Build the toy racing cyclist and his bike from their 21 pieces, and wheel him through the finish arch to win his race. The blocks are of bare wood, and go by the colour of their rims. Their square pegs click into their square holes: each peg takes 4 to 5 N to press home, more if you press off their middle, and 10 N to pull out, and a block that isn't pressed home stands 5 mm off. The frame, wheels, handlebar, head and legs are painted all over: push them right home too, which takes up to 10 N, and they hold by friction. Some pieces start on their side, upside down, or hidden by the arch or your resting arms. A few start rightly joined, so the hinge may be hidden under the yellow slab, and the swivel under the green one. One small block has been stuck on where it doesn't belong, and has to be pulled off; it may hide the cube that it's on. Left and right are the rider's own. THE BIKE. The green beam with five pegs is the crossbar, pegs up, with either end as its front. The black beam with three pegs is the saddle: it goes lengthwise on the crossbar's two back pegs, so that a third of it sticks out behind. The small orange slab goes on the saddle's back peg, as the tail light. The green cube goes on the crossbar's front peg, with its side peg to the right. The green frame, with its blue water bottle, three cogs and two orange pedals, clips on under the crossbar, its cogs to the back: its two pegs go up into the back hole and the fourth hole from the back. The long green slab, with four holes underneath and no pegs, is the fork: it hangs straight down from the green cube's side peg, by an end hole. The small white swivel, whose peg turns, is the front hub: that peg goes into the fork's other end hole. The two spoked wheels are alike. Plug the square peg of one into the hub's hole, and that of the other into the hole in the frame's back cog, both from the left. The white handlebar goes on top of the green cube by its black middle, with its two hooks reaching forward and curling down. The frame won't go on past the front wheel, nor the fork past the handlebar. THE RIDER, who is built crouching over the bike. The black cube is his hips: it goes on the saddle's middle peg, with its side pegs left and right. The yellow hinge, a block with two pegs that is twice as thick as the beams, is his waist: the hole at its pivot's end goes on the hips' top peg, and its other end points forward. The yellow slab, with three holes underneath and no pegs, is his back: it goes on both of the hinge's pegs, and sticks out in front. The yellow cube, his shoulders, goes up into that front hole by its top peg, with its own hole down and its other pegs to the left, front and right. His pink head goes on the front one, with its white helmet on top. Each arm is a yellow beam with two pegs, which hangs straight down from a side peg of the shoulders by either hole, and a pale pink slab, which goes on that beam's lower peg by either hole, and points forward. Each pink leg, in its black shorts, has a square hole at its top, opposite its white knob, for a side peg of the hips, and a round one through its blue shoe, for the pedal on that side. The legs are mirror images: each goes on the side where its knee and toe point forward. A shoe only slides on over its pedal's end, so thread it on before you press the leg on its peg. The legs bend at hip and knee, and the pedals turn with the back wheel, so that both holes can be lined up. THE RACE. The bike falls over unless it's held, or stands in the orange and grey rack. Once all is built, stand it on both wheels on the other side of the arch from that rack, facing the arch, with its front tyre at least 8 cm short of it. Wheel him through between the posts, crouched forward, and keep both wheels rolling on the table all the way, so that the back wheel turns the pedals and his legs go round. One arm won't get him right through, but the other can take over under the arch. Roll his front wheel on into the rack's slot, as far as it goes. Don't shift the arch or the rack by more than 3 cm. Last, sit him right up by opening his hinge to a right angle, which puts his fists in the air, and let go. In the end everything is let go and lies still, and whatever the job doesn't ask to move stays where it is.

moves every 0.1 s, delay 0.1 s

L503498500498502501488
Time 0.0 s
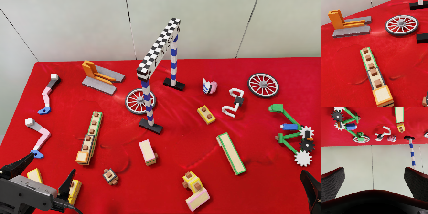C558 R575609278490552585401494491100 L431629291517540590592526471100

L505496501497503502488
L514495503491508505494
L522493505487512508500
L532492509483517510500
L538493513482519511500
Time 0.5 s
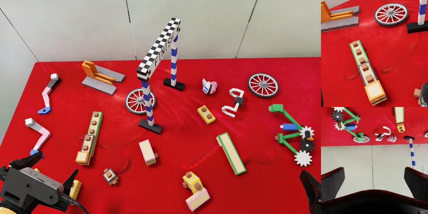C558 R575609278490552585401494491100 L435629292522552582587527460089

L543498517482520510500
L547502520482521509500
L551509522483522508500
L553514525483521507500
L555524524483519507500
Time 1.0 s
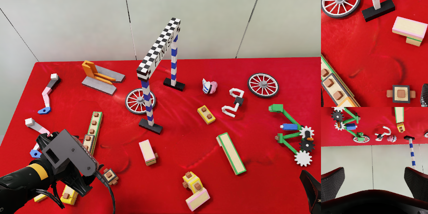C558 R575609278490552585401494491100 L453632299532577555567523429089

L557532522484520507500
L554540517485518506500
L551543515486517505500
L542538510489513503500
L533532507492511502500
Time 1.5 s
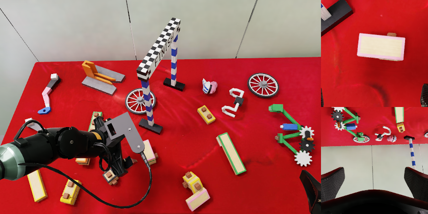C558 R575609278490552585401494491100 L473648307534591526544509411089

L522520503495507501500
L515512502497505500500
L510504501
L507501500
L505499499
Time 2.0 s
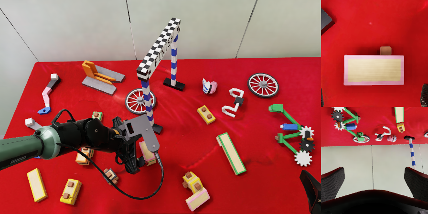C558 R575609278490552585401494491100 L480656309533593518537504407089

L505499499
L504499499
L504499499
L504499500
L504499500
L504499499
L504499499
L504499500
L504499500
L504499499
L504499500
L504499500
L504499499
L504499499
L504499499
L504499500
L504499500
L504499499
L503499499
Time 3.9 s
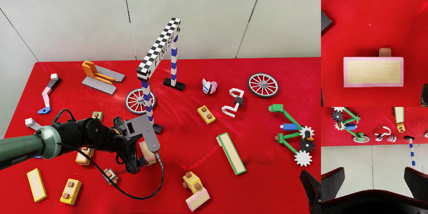C558 R575609278490552585401494491100 L480656309534592517537504407089

L503499499
L503499500
L503499499
L503500500
L503501500
L507505501
L510509502
L511512504
L511513505
L508509505
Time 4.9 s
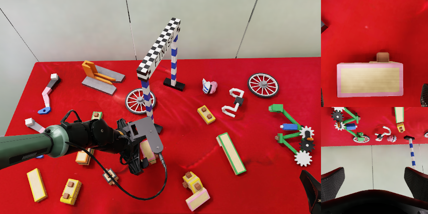C558 R575609278490552585401494491100 L482660309534593516536503407089

L507505504
L505502503
L504500503
L503499502
L503499502
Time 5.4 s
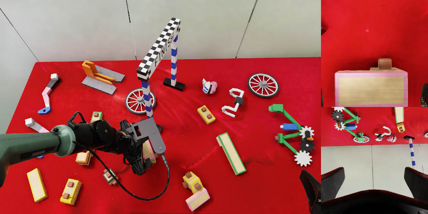C558 R575609278490552585401494491100 L483662309534593516536503407089

L503499502
L503499502
L503499502
L503499502
L503499502
L503499502
L502499502
L502499501
L502499501
L501499501
L501499502
L501499502
hold
L501499501
L501499501
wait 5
L501500501500501499460
L501500501500501500460
L500500500500501500460
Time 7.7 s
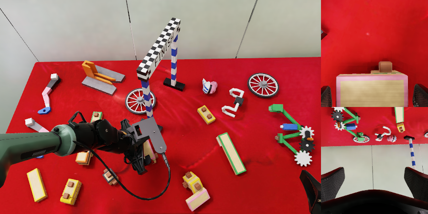C558 R575609278490552585401494491100 L484661310535592517535504407063

L499501500499500500460
L498501499499500500460
L498501499499500500460
hold
L499501498
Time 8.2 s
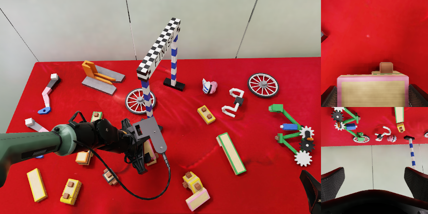C558 R575609278490552585401494491100 L484661310535592517535504406063

L499501498
L499501499
L498501499
L499501499
L499501499
L499501498
L499501499
L499501499
L498501499
L499501499
L499501499
L499501499
L498501499
L498501499
L499501499
L499501498
L499501498
L499501499
L498501499
L498501499
L499501499
L499501498
L499501499
L498501499
L498501499
R505497505501502498460 L499497499
R509495510502503495460 L500493499500500500490
R522485527505507487470 L499484499
R532477541507509479489 L498476499501501500490
